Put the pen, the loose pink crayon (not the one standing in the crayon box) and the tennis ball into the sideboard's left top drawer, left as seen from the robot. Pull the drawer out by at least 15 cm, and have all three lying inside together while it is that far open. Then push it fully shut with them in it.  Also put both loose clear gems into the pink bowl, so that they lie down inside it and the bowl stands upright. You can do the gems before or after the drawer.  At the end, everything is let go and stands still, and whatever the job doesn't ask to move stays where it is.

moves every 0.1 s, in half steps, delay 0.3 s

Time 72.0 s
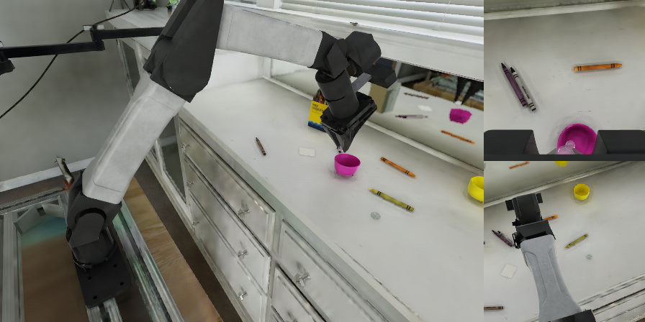C535 R560588389553581525544500410015

R499496498
R499496498
R499496498
R499498498
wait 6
R508498491
R517500486
R521506482
R527514482
R522522492
R520532499
R514540507498494501490
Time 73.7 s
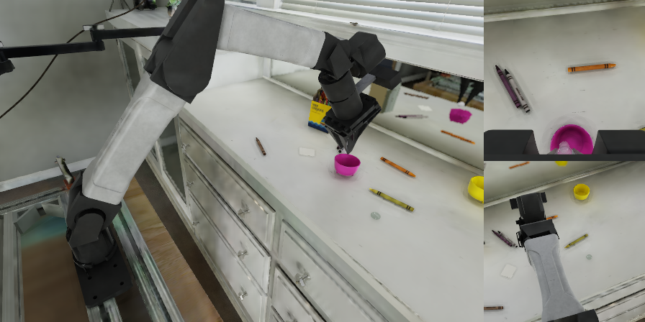C535 R562587385553581525541500409015

R507552505497494505490
R501558502495496507490
R498562501494496508490
R494564500493496511514
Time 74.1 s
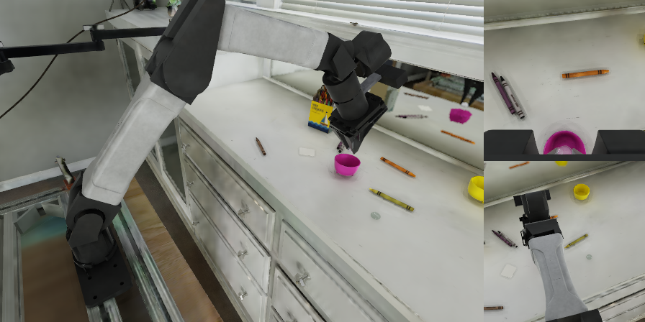C535 R564586385556578526542501409015

R493564498493496511509
R493562498493496511509
R493562498493496511500
R493560498493496511500
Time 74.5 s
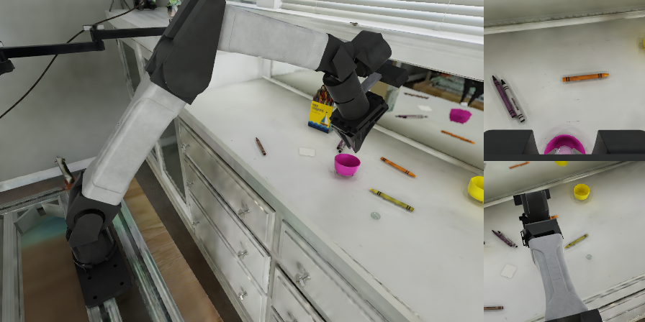C535 R565586386558577527542501409028

R493560498493496511500
R493556498493496511500
R493544498495496510500
R496508498
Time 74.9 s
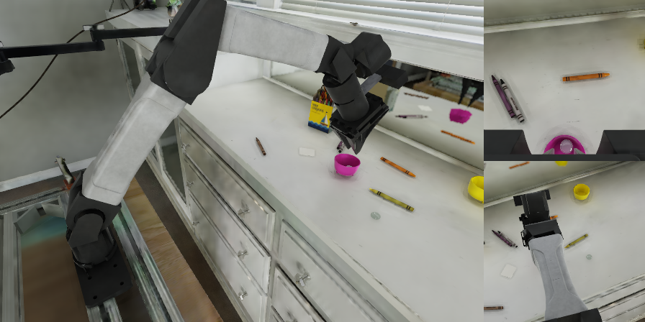C535 R565588386557578526542500409023

R497474500
R501438502
R511408504503502492500
R519392507505502488500
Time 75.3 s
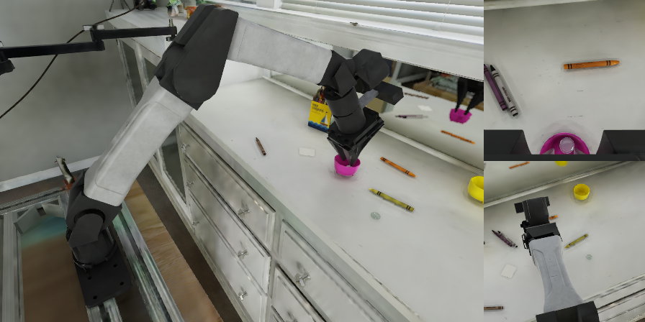C535 R562595385550583524544500410023

R518394508507502486500
R515418505505502488500
R514442507504502489500
R511454504505502490500
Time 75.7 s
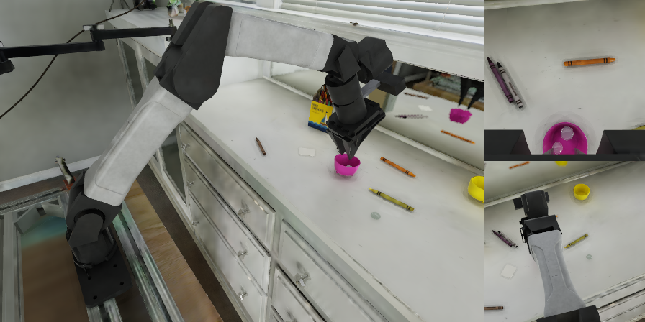C535 R562587385549584524544500410023

R511458504505502490500
R511458504503502492500
R511458504503502492500
R511460504505502490500
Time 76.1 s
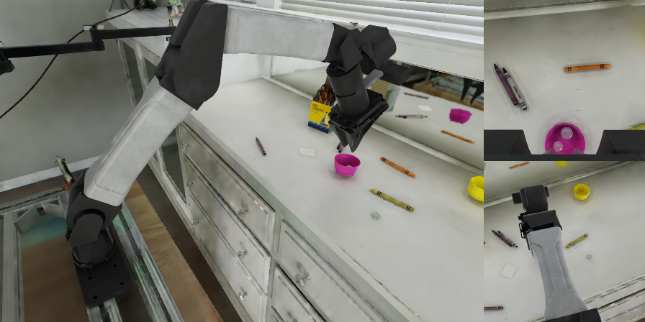C535 R562585385550583524544500410023

R507476502502502493500
R503484500
R501484502
R501484502
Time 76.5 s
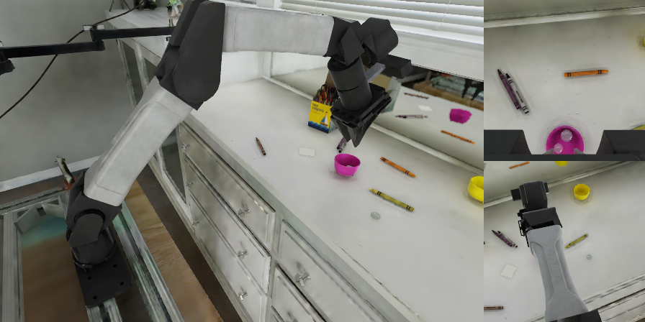C535 R563581385552582525544500410023

R501486502
R501486502
R501486502
R501486502
R501486502
R501486502
R501490502
R501494502
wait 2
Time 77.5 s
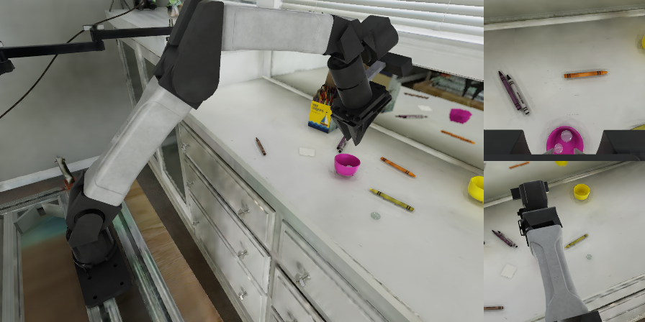C535 R563580385553581525543500410023

hold
R495504473500504503500
R491508447498512507500
R482514399496522514508
R476528358494530521508
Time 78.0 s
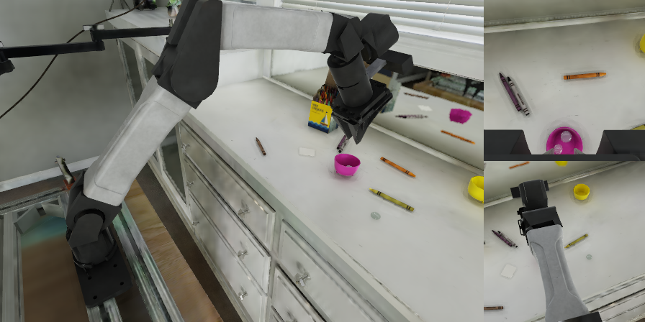C535 R564579385553581525543500410023

R472544335492536525508
R468552333492536528500
R472568363492530525506
R477578390494524524500
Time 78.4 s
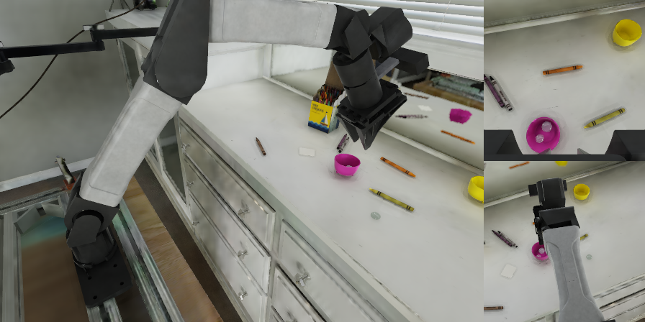C535 R563577367554582518531501405032

R486582438496514520500
R494582471497506515500
R492576491499502514500
R482578494498500520500
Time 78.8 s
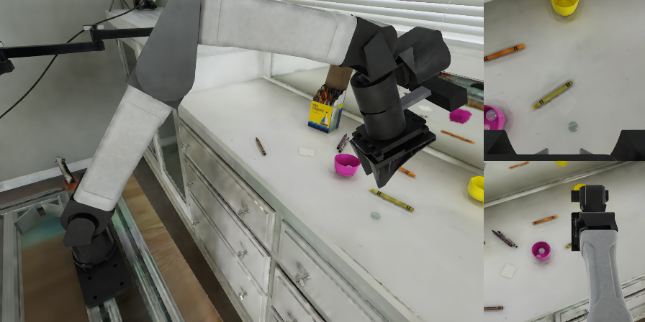C535 R562581348550586508515500401037

R476578494498500520500
R479576494498500520500
R476576494498500520500
R478572493498500520500
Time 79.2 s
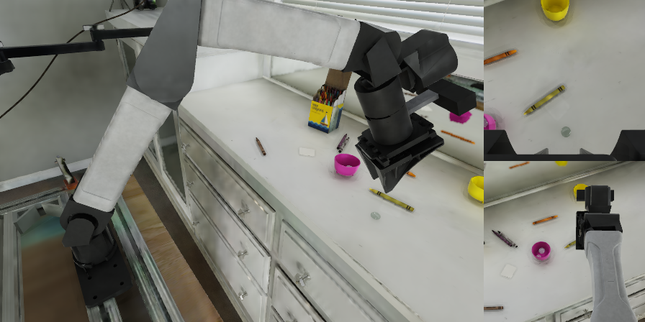C535 R564581347553585508515500401037

R482566494498500520500
R488548495499500514500
R490526495499500508500
R496504495
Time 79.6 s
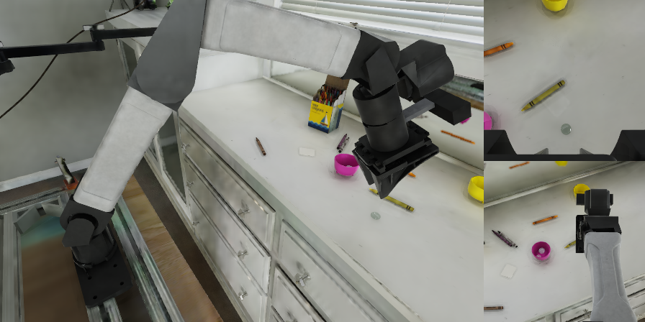C535 R563587347548587507515500401037

R502496499
R500496500
R501494502
R501494502
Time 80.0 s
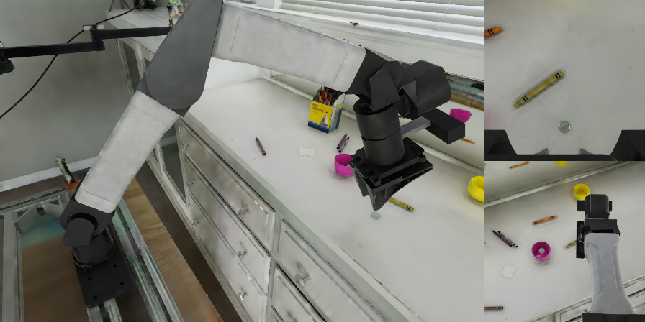C535 R561591346545589506514500401037

R501494502
R504494502
R504494502
R504494502
R504494502
R504494502
R504494502
R504494502
R504494502
R503496500
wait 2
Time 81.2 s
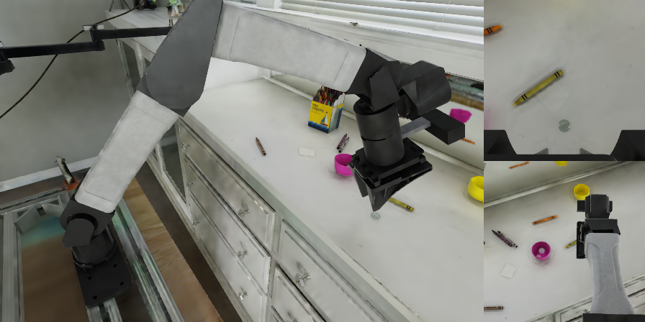C535 R561591346545589506514500401037

hold
R510516502
R520534504
R525546505
R521556503
R515548503
R515536503
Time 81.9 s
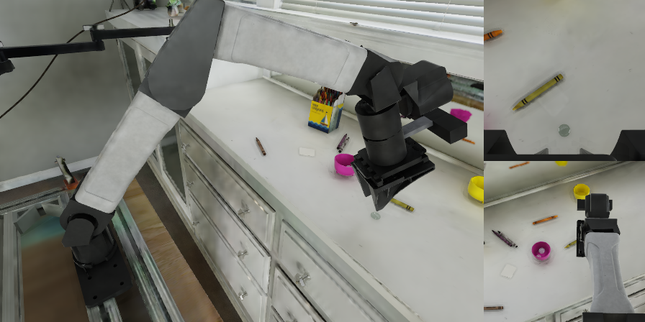C535 R564593347546588506514500401037

R515522503
R514516501
R508512501
R506512500
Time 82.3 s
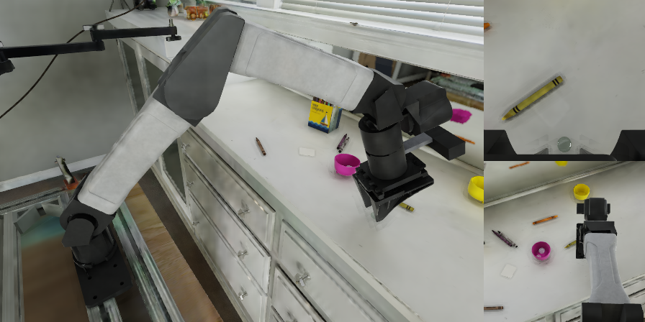C535 R565599347544589506514500401037

R506512500
R506512500
R506512500
R501512502
R500508500
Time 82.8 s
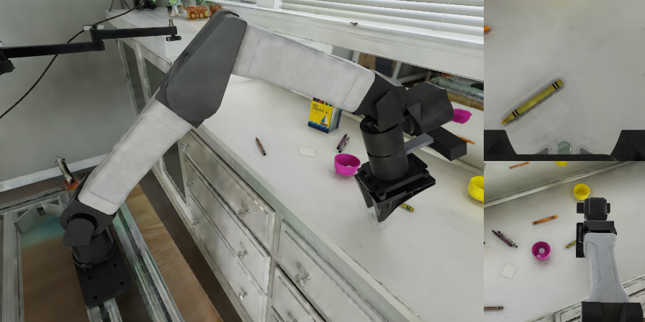C535 R566599347545589506514500401037

hold
hold
hold
R497502500500500500463
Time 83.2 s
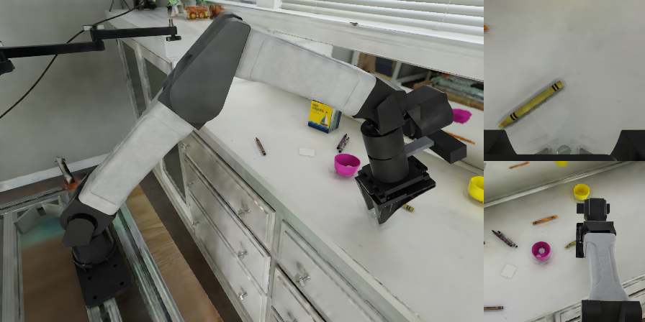C535 R567601347545589506514500401037

R497502500500500500463
R497502500500500500477
R494504500500500503486
R494504500500500503486
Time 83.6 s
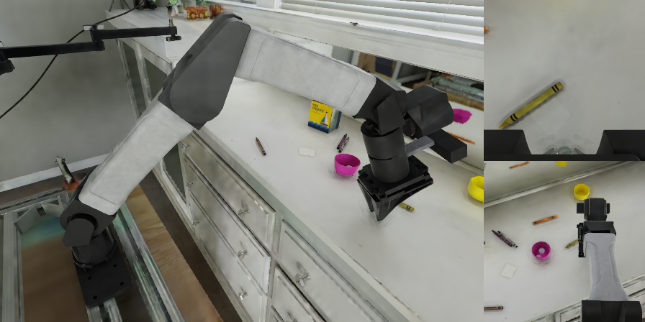C535 R567600347546589506514500401015

R494504500500500503486
R494474500500500500490
R496446498500500497490
R495398512502498490490
R504350526503496479490
R504348578507484471490
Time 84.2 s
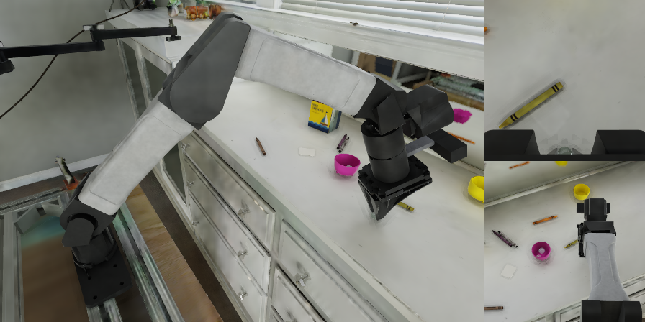C535 R565600347543590506514500401015

R499358622507474465490
R482390660508466469490
R470426671508464475490
R474466638505472485490
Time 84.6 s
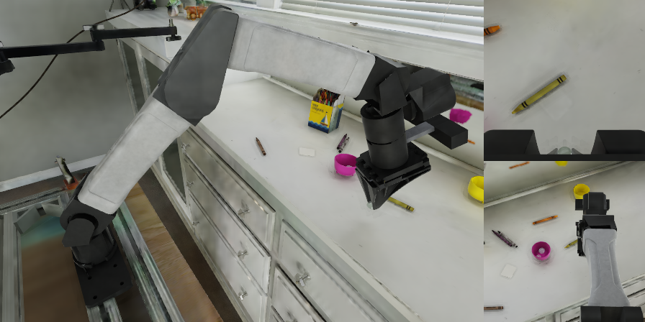C535 R564589353546589508519500402015

R481492603504478489490
R498504562503488492490
R508520528
R505524509
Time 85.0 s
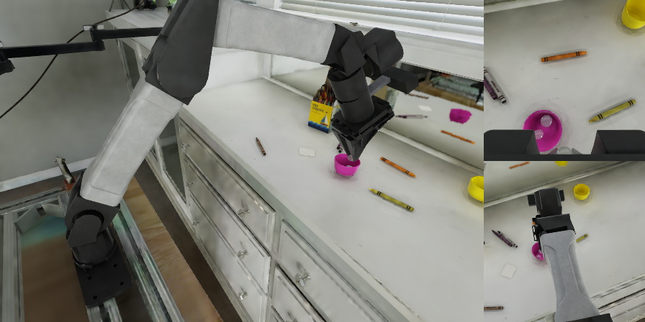C535 R560584380552583521538500408015

R501524504
R497516503
R498508504
R498506504
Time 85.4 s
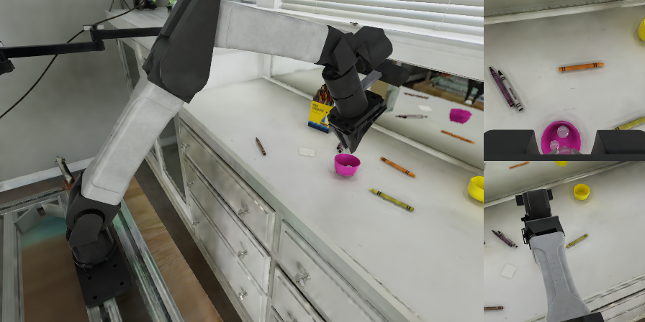C535 R562586383553582523540500408015

R498506504
R497508503
R498506501
R497508500
R497506500
R497504500
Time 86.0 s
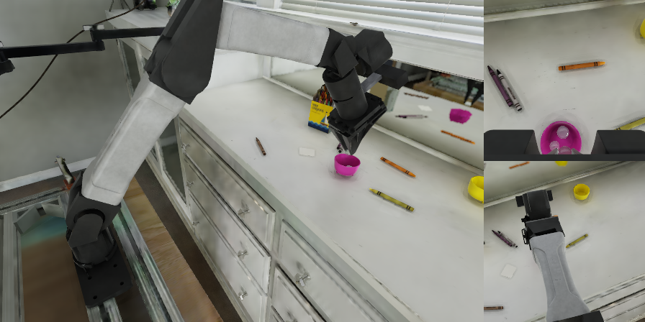C535 R562586383553581523540500408015

hold
hold
hold
R505510503
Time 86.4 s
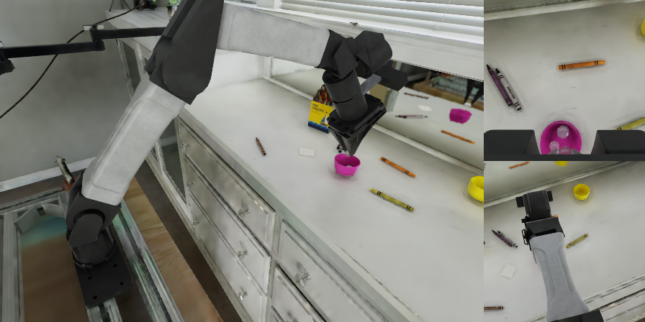C535 R562587383553582523540500408015

R508520506
R509528508
R509530508
R504524505
R501520504
R498512504
R500506503
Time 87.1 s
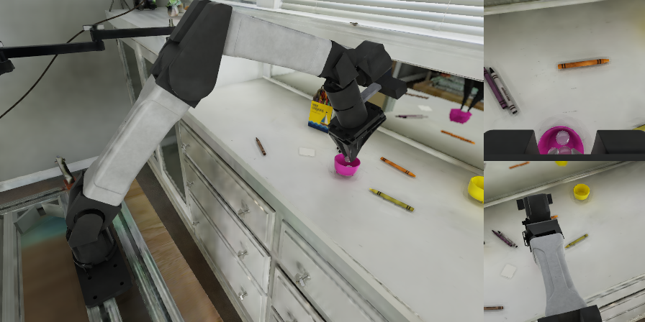C535 R563592384553582523540500408015

R501502504502500499514
R501500504502500499510
R501498504500500500509
R500498503
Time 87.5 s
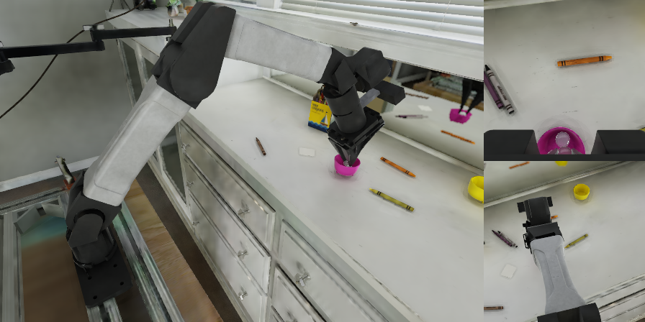C535 R563594383552582523540500408015

R501496504
R501494504
R501494504
R501494504
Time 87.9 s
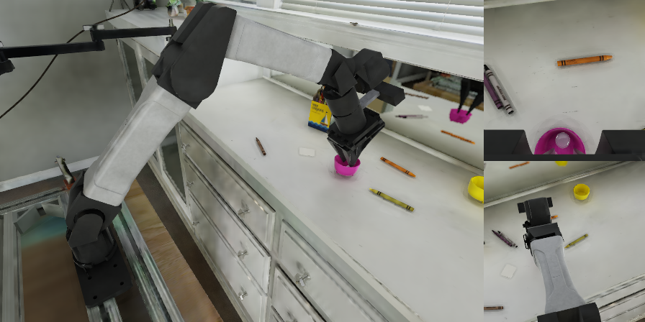C535 R563594383552582523540500408022

R503492503
R503492503
R504492502
R504492502
R504492502
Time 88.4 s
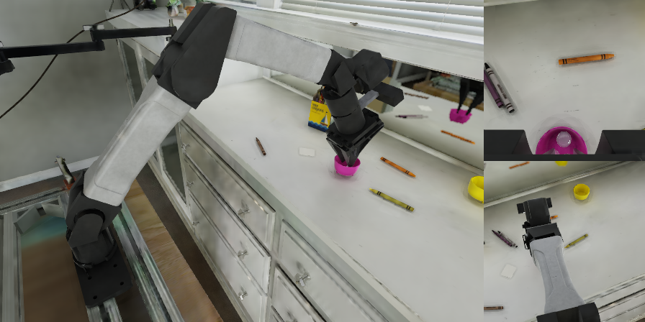C535 R562595384551583523540500408022

R504494502
R503496500
hold
hold
hold
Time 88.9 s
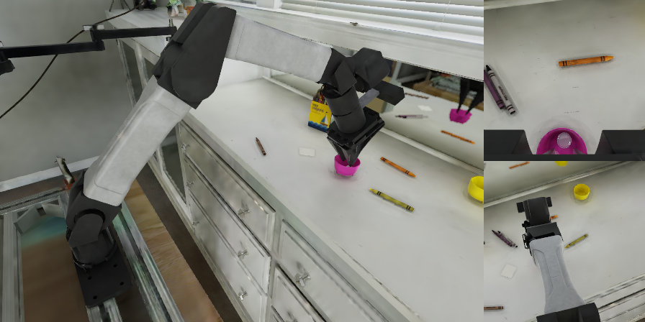C535 R563594384552582523540500408022

R500476500
R500454500
R504430502
R508418503502500493500
R489414493503500495516
R469414485502500496516
